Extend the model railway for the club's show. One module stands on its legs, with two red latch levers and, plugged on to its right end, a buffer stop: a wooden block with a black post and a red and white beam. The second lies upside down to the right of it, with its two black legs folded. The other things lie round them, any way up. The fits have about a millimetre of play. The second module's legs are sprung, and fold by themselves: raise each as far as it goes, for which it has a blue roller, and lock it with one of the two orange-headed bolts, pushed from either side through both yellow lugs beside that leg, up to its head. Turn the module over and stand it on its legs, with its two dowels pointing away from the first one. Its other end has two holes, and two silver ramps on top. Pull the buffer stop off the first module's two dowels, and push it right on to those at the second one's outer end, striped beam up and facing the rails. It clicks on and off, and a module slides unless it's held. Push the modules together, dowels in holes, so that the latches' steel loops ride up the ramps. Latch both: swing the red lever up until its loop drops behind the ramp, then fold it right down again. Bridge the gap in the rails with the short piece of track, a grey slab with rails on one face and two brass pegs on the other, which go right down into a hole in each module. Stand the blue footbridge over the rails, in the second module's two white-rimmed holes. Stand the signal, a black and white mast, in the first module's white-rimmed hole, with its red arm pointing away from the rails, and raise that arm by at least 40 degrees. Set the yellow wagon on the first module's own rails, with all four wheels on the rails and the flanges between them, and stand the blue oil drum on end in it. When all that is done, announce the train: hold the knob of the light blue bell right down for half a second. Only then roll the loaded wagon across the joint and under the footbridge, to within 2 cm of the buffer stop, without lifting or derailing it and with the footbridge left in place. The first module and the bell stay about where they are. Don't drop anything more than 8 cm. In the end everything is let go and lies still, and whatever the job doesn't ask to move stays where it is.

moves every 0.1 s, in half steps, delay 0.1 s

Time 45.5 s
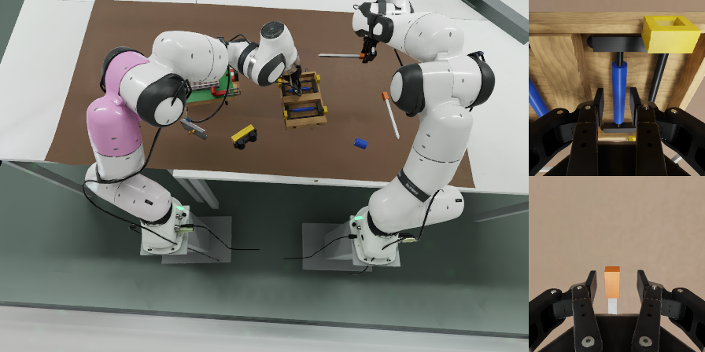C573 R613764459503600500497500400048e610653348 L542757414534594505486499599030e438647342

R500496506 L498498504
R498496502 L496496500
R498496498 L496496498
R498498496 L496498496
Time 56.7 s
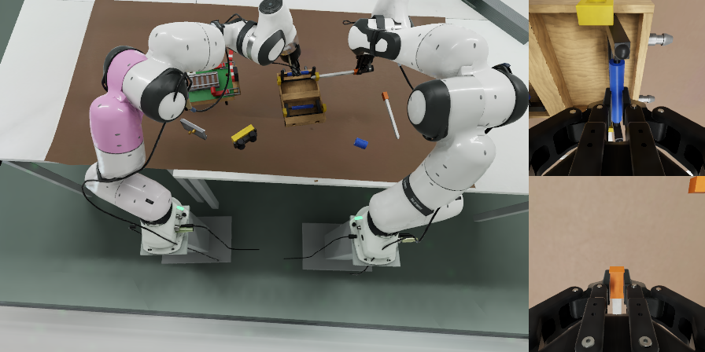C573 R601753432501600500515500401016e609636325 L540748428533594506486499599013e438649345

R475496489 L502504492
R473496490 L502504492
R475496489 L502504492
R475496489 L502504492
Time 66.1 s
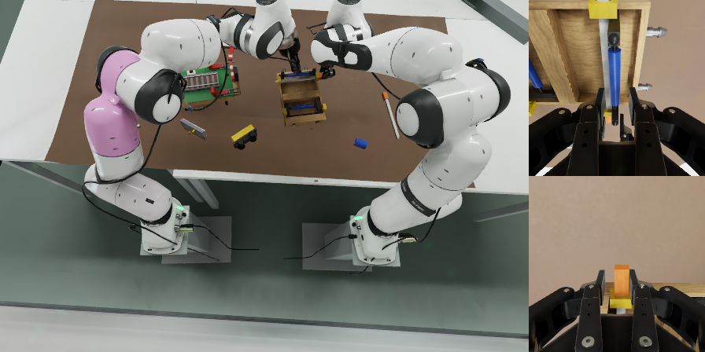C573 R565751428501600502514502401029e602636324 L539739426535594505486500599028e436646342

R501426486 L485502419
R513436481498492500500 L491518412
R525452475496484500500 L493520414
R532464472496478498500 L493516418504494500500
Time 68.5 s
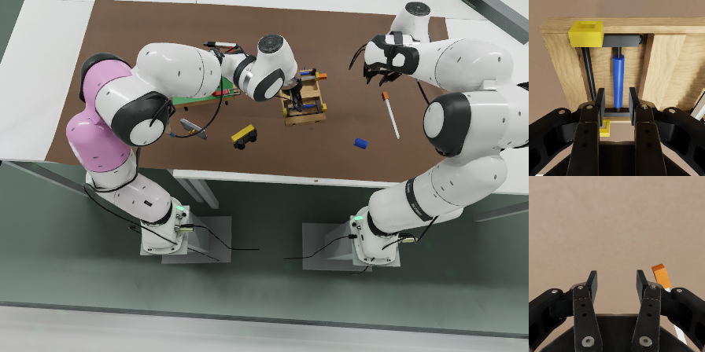C573 R616753418501600502598500481046e613631313 L541748394534594505486500599028e433637327

R542500466500464502500 L506504502
R532498468502468502500 L506504502
R528496468502472502500 L506504504
R524496469502476502500 L506502504
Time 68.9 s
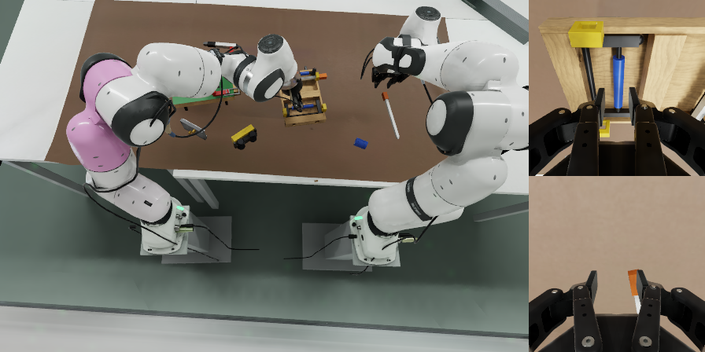C573 R624755417501600502600499498046e614630313 L541748394534594505486500599028e433637327

R520494469500480502500 L506500504
R518494471500482502500 L506498504
R516494473500484502500 L506496502
R516494473502484502500 L504498502
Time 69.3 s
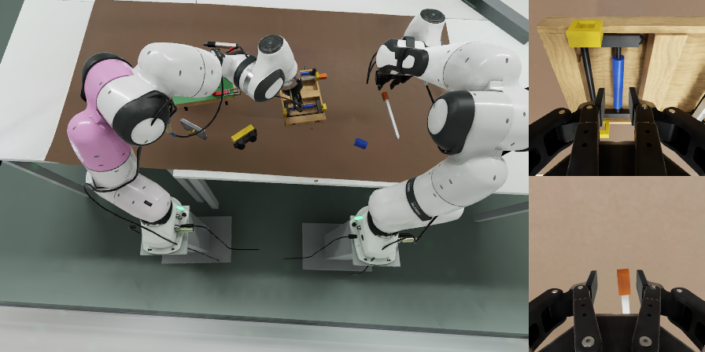C573 R627755416501600502600499508046e615630313 L541749394535594505486500599028e434638328

R516496473502484502500
R512494473500488502500
R507492474500492502500
R503490476500494502500
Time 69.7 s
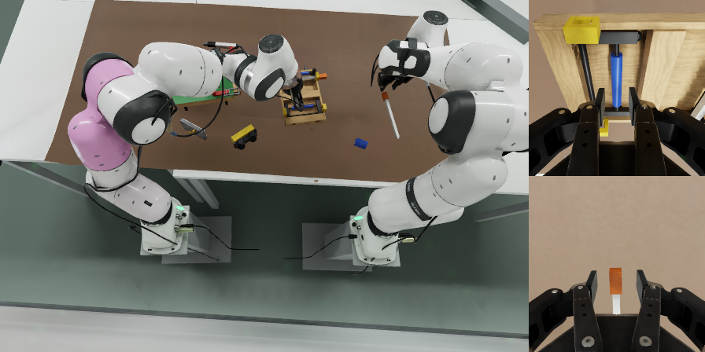C573 R629756415501600502599499513046e615630312 L541749395535594505486500599028e434638328

R501490476
R501490476
R501490476
R501490478
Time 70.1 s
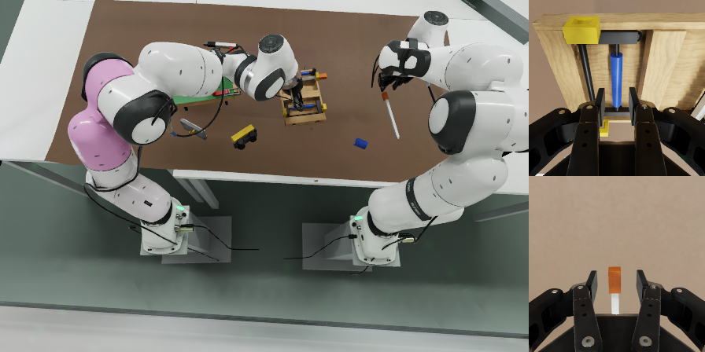C573 R630756414501600502599499515046e615630312 L541749395535594505486500599028e434638328

R499492482
R499494490
R498498496
hold
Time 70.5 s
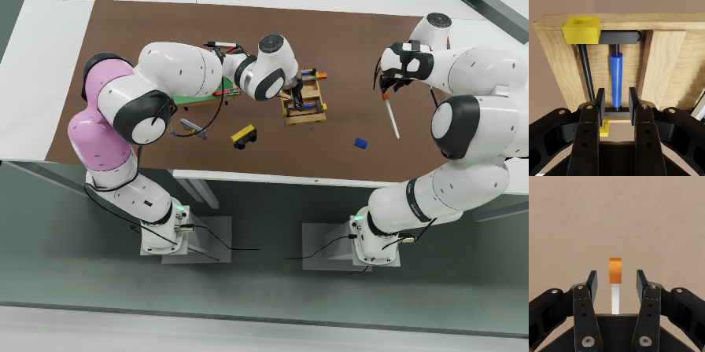C573 R630754412500600502599500516046e616629309 L541749395535594505486500599028e434638328

R498504504
R500504504
R500504504
R500504504
R498504504
R498504504
R500504504
R498504504
R500504504
R498504504
R498504504
R498502504
R498500506
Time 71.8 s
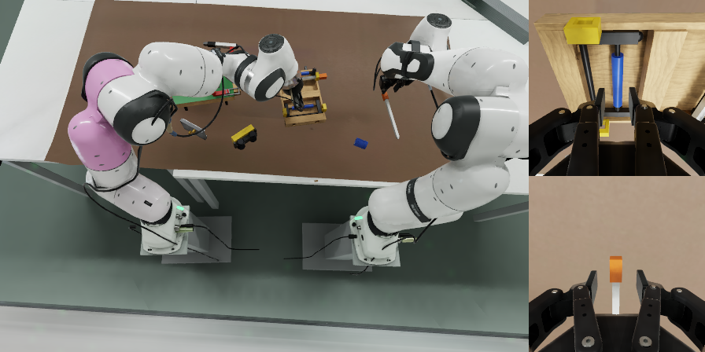C573 R630755411500600502599500516046e616629309 L541749395535594505487500599028e434638328

R498498506
R498498506
hold
hold
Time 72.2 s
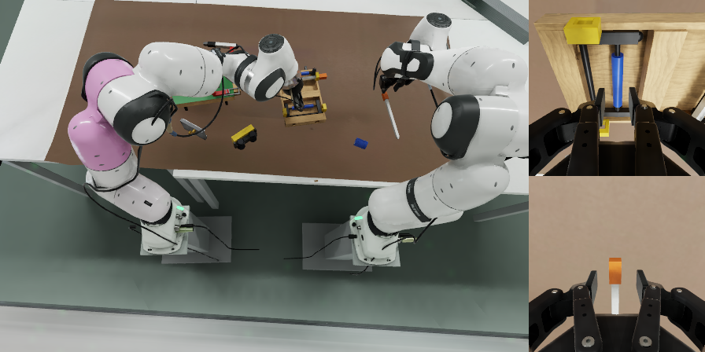C573 R630755412500600502599500516046e616629309 L541749395535594505487500599028e434638328

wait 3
R498508498 L502506500
R498516498 L506514500
R498526498 L508524502
R500532500 L512532501
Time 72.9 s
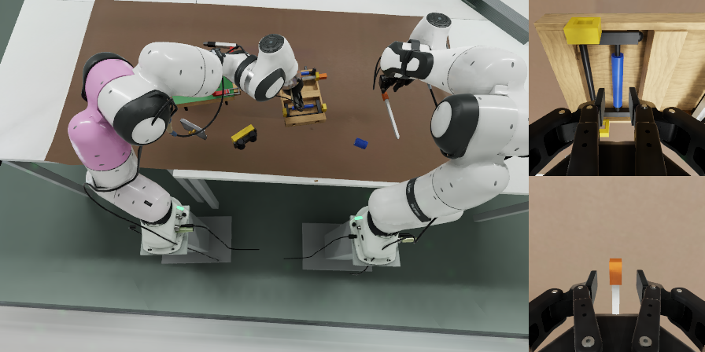C573 R630756412500600501599500515046e616630310 L541749395535594505487500599028e434638329

R500534502 L514534503
R500526504 L514528505
R498524504 L517526511
R498520502 L517524513
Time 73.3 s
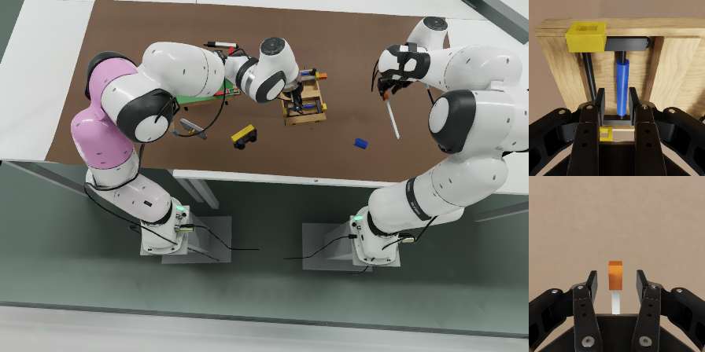C573 R630760412500600500599500515046e615630313 L542752393534594503487502599028e435639330

R498520502 L517524513506498500500
R498522502 L517526513506498500500
R498518502 L515524515506498500500
R498514500 L511518515506498500500
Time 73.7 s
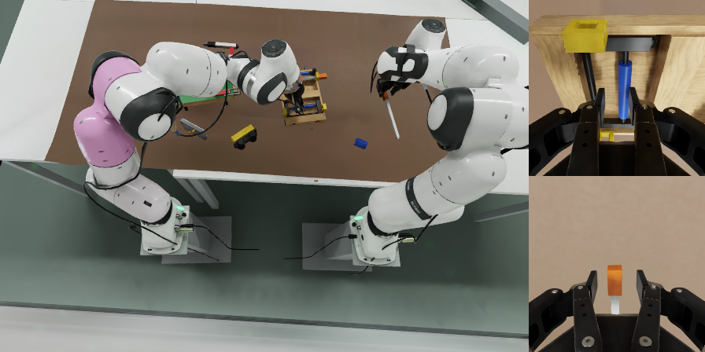C573 R630762412500600500599500515046e615631315 L543755393534594502487502599028e436640331

R498508500 L509516516506498502500
R498504500 L507512514506498502500
R498504500 L507510514506496500500
R498502500 L507508514506496500500
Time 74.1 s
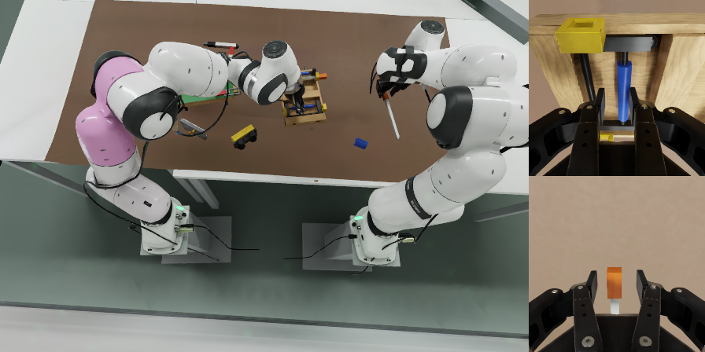C573 R630763412500600500599500515046e615631315 L544756393534594502487502599028e437641332

R498504496 L505508512
R498504494 L504506508
R496502494 L502504506
R498498496
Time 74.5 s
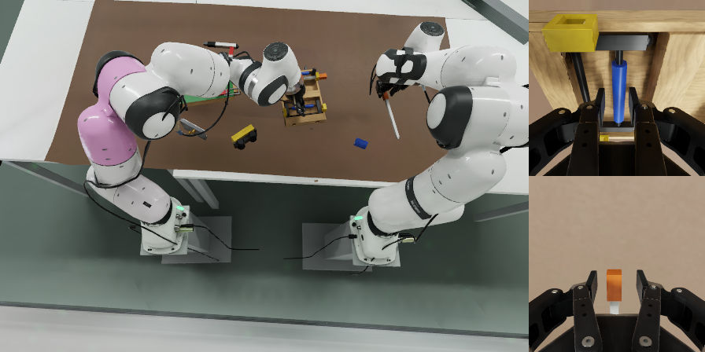C573 R630764412500600502599500515046e615631315 L544757395534594505486500599028e438641333

R498496498
R500494498
R500494498
R500494498
R500494498
R500494498
R500494498
R500494498
R500496498
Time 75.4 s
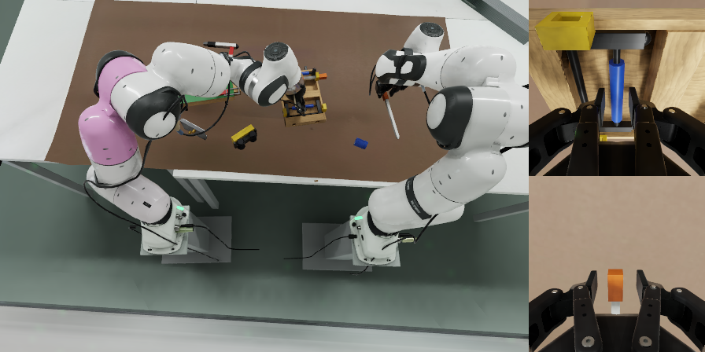C573 R630764412500600502599500516046e615631315 L545757395534594505486500599028e438641333

hold
R500500496
R500502496
hold
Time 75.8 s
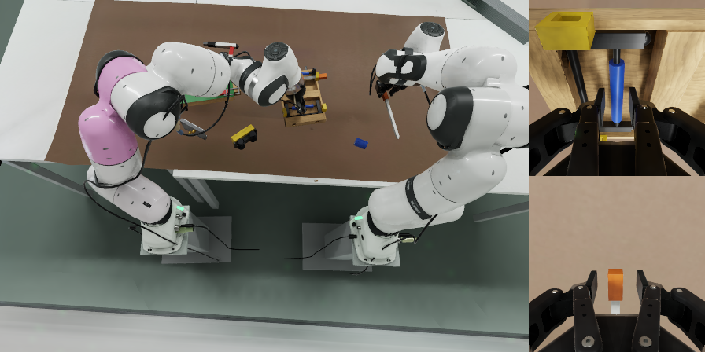C573 R630763412500600502599500516046e615631315 L545757395534594505486500599028e438641333

hold
hold
hold
R500500500500500500460 L498498498500500500472
R500500500500500500460 L498498498500500500472
